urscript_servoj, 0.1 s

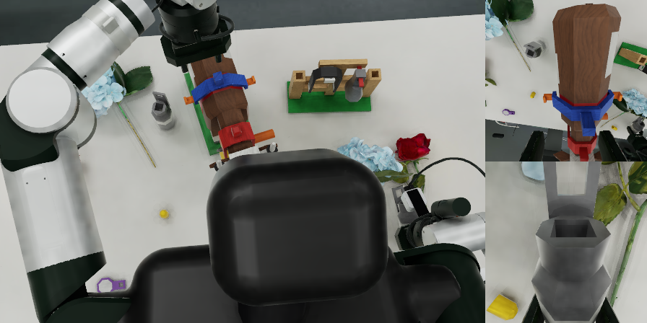R joints 21 -41 1 -112 -36 61 -93, 106 -375 42, 8 2 -100, 21 -98 -1, 44. L joints -111 40 -76 -59 104 93 30, 436 70 368, -13 -3 -99, 22 -98 0, 51. Camera 60 26 1192, 22 -2 -98, -8 -100 0
servoj([0.3699, -0.7172, 0.0221, -1.9561, -0.6310, 1.0668, -1.6309]) # right
rq_move(126) # right
servoj([-1.9416, 0.6920, -1.3307, -1.0272, 1.8121, 1.6281, 0.5249]) # left
rq_move(104) # left

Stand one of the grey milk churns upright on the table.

servoj([0.5174, -0.6641, -0.0059, -1.9523, -0.6844, 0.7148, -1.7643]) # right
rq_move(255) # right
servoj([-1.9133, 0.8502, -1.3454, -1.2573, 1.7296, 1.5301, 0.4987]) # left
